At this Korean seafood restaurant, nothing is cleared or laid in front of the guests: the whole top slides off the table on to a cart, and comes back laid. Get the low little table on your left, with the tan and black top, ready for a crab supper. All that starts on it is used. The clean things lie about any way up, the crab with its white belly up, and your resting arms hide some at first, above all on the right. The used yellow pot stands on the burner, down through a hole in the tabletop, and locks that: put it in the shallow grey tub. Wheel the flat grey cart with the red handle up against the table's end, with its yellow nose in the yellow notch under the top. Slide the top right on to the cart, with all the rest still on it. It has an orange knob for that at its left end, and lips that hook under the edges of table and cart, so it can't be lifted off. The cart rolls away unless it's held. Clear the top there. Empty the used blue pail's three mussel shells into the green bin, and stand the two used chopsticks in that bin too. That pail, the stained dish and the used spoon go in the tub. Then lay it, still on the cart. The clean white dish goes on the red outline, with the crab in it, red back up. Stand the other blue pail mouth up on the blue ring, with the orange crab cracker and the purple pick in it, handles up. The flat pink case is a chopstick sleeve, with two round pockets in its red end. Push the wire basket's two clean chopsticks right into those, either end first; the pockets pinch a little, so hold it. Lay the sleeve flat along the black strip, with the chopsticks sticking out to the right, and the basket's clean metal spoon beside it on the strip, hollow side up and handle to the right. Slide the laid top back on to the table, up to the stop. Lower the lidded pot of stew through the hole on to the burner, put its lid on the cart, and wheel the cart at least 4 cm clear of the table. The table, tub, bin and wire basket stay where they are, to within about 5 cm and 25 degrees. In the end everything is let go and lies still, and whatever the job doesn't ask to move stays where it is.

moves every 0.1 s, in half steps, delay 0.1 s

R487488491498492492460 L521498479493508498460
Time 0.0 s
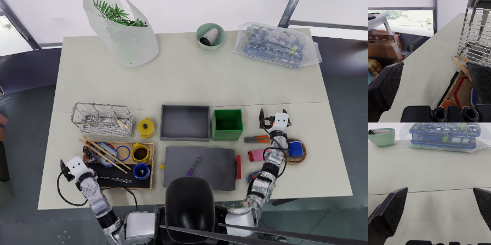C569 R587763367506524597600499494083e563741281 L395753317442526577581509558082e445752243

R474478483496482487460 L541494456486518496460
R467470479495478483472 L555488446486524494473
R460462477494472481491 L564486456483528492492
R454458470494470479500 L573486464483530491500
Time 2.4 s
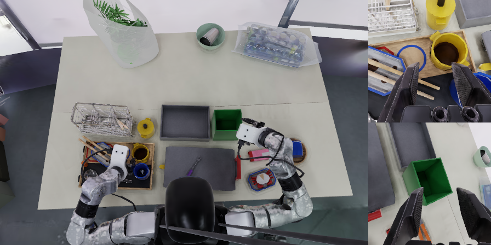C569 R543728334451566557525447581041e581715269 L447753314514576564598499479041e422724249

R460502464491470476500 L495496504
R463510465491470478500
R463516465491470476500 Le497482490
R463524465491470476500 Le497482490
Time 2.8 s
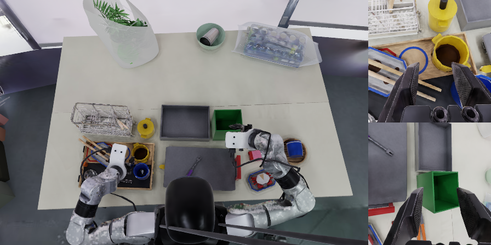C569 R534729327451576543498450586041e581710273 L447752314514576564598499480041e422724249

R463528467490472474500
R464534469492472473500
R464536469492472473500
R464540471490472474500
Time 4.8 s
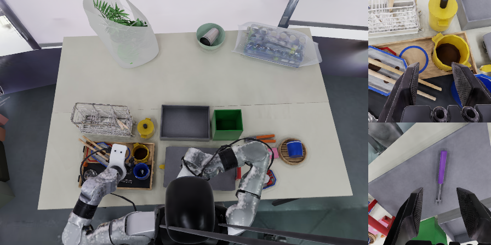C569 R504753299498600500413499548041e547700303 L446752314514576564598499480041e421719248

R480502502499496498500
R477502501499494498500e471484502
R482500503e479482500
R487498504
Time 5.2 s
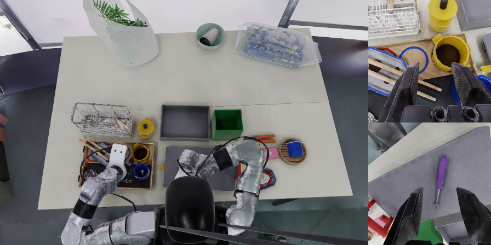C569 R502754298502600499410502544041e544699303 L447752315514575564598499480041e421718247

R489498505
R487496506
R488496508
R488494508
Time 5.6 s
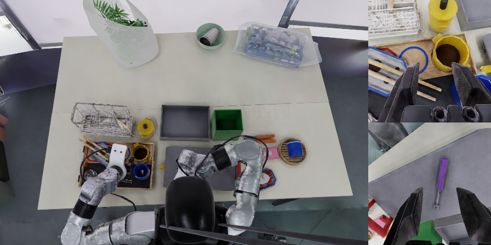C569 R502754298502600498410503544041e543698303 L447752315514575564598499480041e421718247

R490494507
R493496504
R494498502
hold
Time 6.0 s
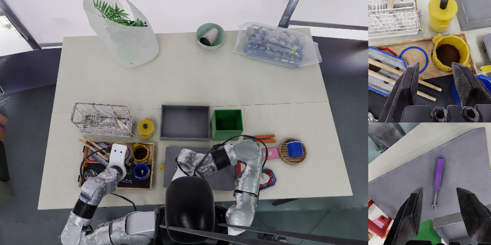C569 R501754298501600499411501545041e543698303 L447752315514575564598499480041e421718247

hold
hold
hold
R502520501502506499494 L506520519502500499486
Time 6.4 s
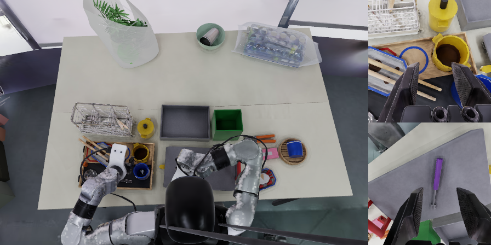C569 R500754298500600499411501545041e543698304 L447752315514575564598499480041e421718248

R505536503502512499494 L510536535502502499486
R509540503502512499500 L510544535500500500493
R508538506504508499500 L505548525
R506534505504506499500 L504542522
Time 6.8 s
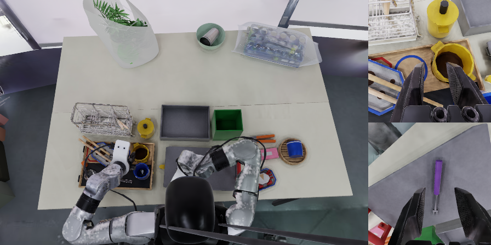C569 R501759299499600499414500551036e542701304 L449757321515574566598500479027e421720252

R505532503 L504536520
R505526503502504499500 L502530514
R505516503 L502520508
R504516501 L501510502498500499473
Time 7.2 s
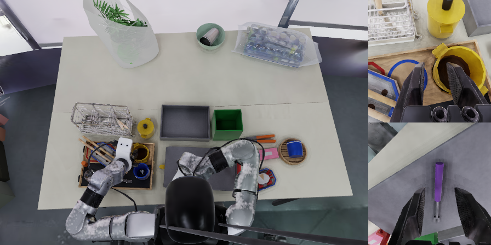C569 R501764299499600500415499553036e542704305 L449762324514575565598500480027e421722255

R504518501 L502504501499500498473
R504520501 L502500501500500500488
R502520501
R502520499
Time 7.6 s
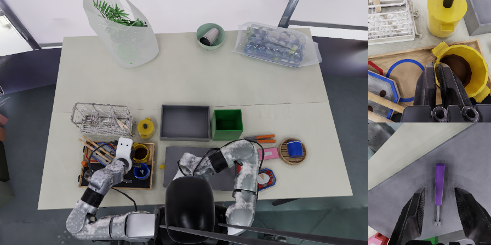C569 R501766299499600500415499553036e542705305 L449762324514575565598499480005e421723256

R502516499
R504510501501500498465
R504506501499500498465
R504504499499500498480
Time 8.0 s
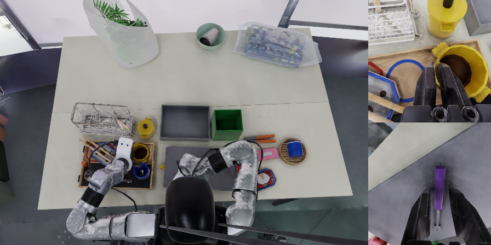C569 R501768299499600501416499554010e541706305 L449762324514575565598500479005e421723256

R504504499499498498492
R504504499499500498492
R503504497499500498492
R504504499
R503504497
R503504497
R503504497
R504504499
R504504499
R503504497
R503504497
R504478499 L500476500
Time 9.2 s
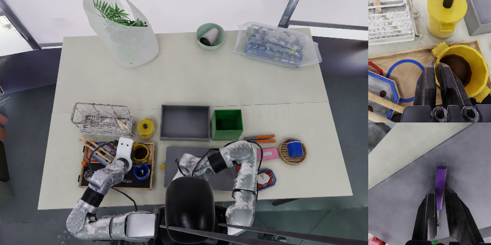C569 R501768299499600501415499553010e542706305 L449762324514575565598500480005e421722256

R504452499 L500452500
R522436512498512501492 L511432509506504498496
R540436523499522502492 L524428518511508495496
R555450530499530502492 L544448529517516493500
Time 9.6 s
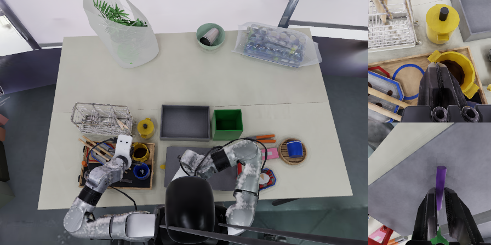C569 R506759303500600502421499561010e547701303 L452753325517573566597499477000e421719258

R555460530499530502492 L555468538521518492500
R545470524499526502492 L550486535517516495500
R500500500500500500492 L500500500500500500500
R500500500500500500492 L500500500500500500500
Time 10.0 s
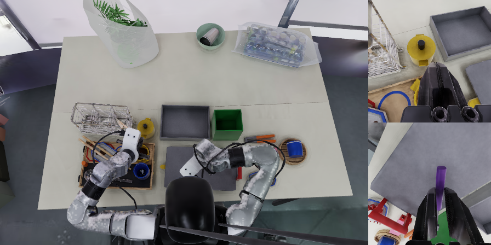C569 R514755307501600501431500572009e555698300 L459748330526566571595497468000e422720263

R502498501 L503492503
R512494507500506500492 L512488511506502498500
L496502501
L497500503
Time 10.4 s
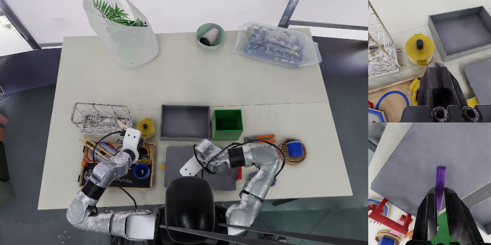C569 R514755307501600501431500572009e555698300 L460747330527565571594496468000e422720263

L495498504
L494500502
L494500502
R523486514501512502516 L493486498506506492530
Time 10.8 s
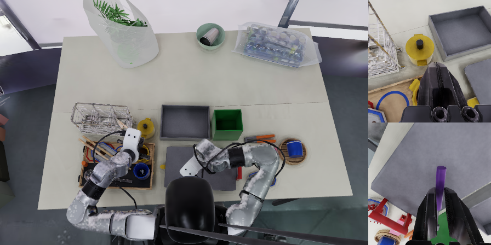C569 R514755307501600501430500572009e557698299 L460748330527565571595496468000e421720261

R545474531501526502516 L490470495514514483530
R550470535501528502512 L489462497518516482520
R549470531501528502500 L489452499522520483500
R555468532501530502500 L491450497522524483500
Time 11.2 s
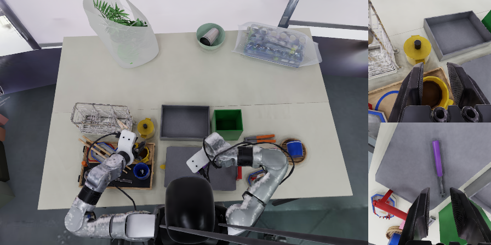C569 R523751313501600501444500583024e562696295 L459744328541558571590487458030e421720257

R547474526501526502500 L489462497519520486500
R551480518501528502500 L488468495519526494500
R561482515502534501500e528482462 L486478489517534501500
R547488509502526501500e521482471 L487486491511526503500
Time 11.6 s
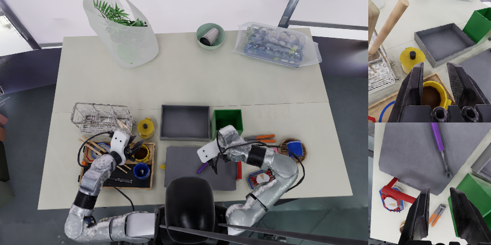C569 R534746317501600502462498592024e568694289 L458739327556547568581486443030e421721253

R550498500499528502500 L486492489511528507500
R562504496497534503500 L487496485512534511500
R548502498499528502500 L486500489510524512500
R549502496500528500500 L488504489508526512500
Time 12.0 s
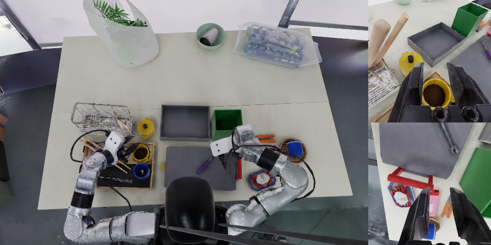C569 R544746317500600502480498598024e573693282 L455737325565545561570494429030e421720253

R561502494500534500500 L487504485508534512500
R549502498500528500500 L488504489507524510500
R549504498498528501500 L488504487508526512500
R562504496498534501500 L489504484508534514500
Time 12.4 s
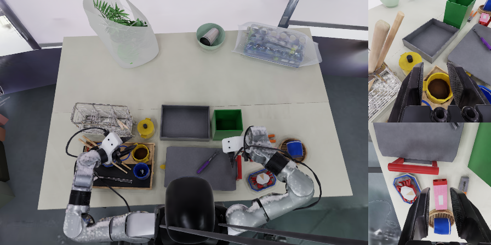C569 R553746316500600502496498600024e576693277 L454737323572546552558502418030e421720254

R551502497501528502500 L488504489505526511500
R551502497501528502500 L488510487503526512500
R562504496501532502500 L489512483503532516500
R551504495500528500500 L491510490504524513500
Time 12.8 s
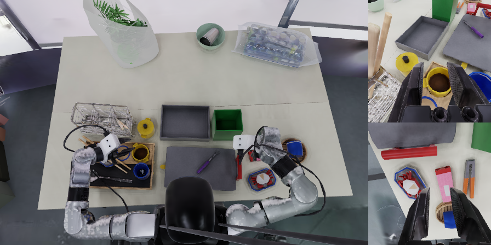C569 R564746315500600503517497599024e577693273 L452738321577549540541509409030e421719257

R550512493500528500500 L490518486500526515500
R559518489498532501500 L489520484499530517500
R551516489499528502500 L491516490498524515500
R548522486501526502500 L490522488494522516500
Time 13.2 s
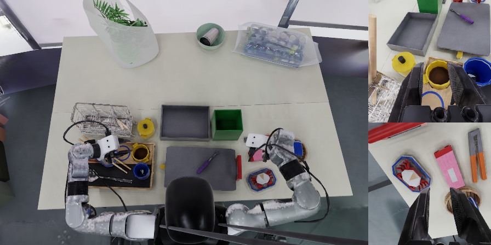C569 R573748314500600502534498594024e579694269 L451740319578556528524514404030e421719262

R553534480501528502500 L492526488492524517500
R552536478500528500500 L493524490494524516500
R545542476500526500500 L492526488492522517500e502484520
R544550472501526502500 L492528488493522519500e502480520
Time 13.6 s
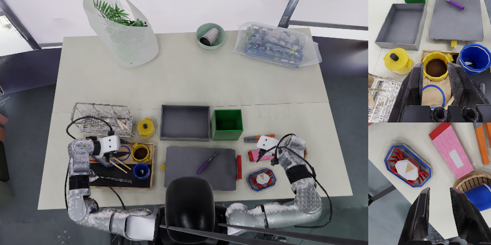C569 R582754310500600503549498587024e580695266 L450743318575564516509513401030e422719266

R548558465501526502500 L494528487491522519500
R533542478501518502500 L498520492493514511500
R525542480501514502500 L493524492491514513500
R524544482500514500500 L493524492492516515500
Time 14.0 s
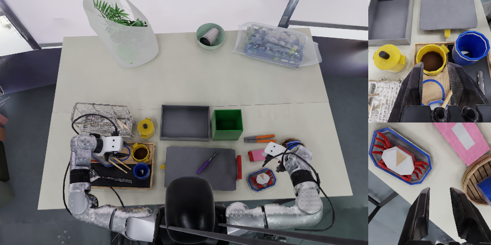C569 R589762306500600503559498581024e580696265 L449747317569572506497510401030e423716270

R523548479500514500500 L495522491492516515500
R520540484500512500500 L497522490491512511500
R513526488501508502500 L496514493493508506500
R507522494 L496510493493508506500
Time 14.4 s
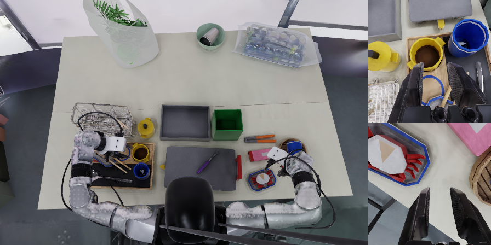C569 R592769303500600503564498577024e580697266 L449750316563578497487507401030e424713273

R505524494 L496510495496508507500
R505524494 L496512495494508508500
R505522494 L496512495496506507500
R505520494 L497512497496508507500
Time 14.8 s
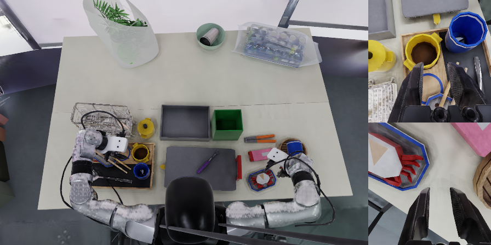C569 R592772303499600504564498577024e580698267 L448751315558581492481504402030e425712275

R505520494 L499510496495506506500
R503520495 L498508499496506507500
R504516493 L497508497495504506500
R504510493 L498506499
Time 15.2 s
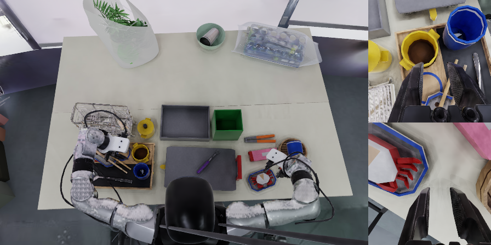C569 R592775303499600504564498577024e580699268 L448753315555583488477501403030e425711276

R504506493
R504504493
R504504493
R504504493
